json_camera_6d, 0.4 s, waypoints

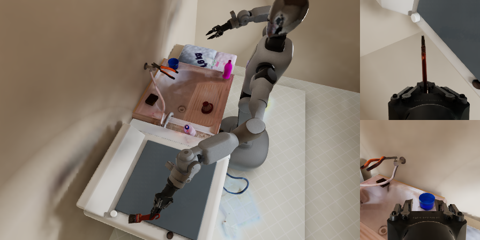R 218 -656 1596, -89 38 25, -20 -82 54, 49. L -124 422 880, -54 84 6, 64 37 67, 9. Camera 1261, 0 -55 -84
{"right": {"position": [0.218, -0.656, 1.596], "rotation": [-0.412, -0.426, -0.805, -0.198, -0.821, 0.536], "gripper": 0.049}, "left": {"position": [-0.124, 0.422, 0.880], "rotation": [-0.538, -0.398, 0.743, 0.644, 0.374, 0.667], "gripper": 0.009}}

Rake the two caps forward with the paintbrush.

{"right": {"position": [0.218, -0.656, 1.596], "rotation": [-0.413, -0.427, -0.804, -0.197, -0.821, 0.537], "gripper": 0.050}, "left": {"position": [-0.219, 0.409, 0.922], "rotation": [-0.610, -0.416, 0.675, 0.526, 0.425, 0.737], "gripper": 0.000}}
